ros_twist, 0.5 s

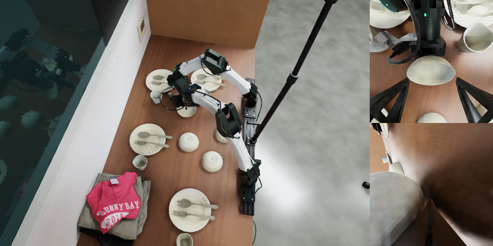R 390 -169 11, -20 76 -62, 14 -60 -79, 0. L 378 -140 104, 11 -42 -90, -97 -23 -1, 90. Camera 255 695 1252, 8 -52 -85, -99 -16 0

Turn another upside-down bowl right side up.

right_twist: {linear: {x: 0.005, y: -0.024, z: 0.001}, angular: {x: 0.00, y: 0.00, z: 0.01}}
right_gripper: {position: 0.000}
left_twist: {linear: {x: 0.025, y: -0.046, z: 0.025}, angular: {x: -0.01, y: -0.04, z: 0.02}}
left_gripper: {position: 0.089}
